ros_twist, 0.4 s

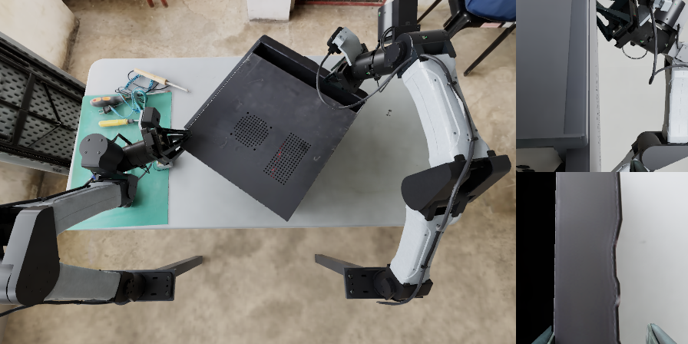R 548 -200 169, 38 48 -79, 80 -59 2, 38. L 370 175 175, 36 -93 0, -1 0 100, 26. Camera 134 4 711, 26 0 -97, -1 -100 0

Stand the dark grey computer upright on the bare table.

right_twist: {linear: {x: -0.001, y: -0.001, z: -0.002}, angular: {x: 0.00, y: -0.01, z: -0.01}}
right_gripper: {position: 0.038}
left_twist: {linear: {x: 0.001, y: -0.001, z: -0.001}, angular: {x: 0.00, y: 0.00, z: 0.02}}
left_gripper: {position: 0.027}
